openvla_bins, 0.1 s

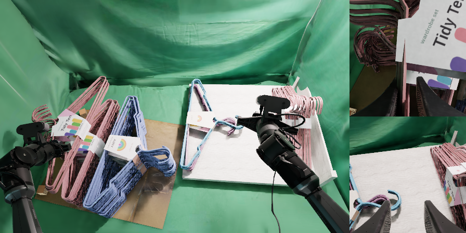R 276 -1 709, 22 -34 91, 97 17 -17, 32. L -398 97 764, -6 -12 99, 98 -18 3, 16. Camera 910, -8 -54 -84

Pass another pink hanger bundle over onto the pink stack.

128 128 129 128 130 129 82 128 129 129 127 128 126 0
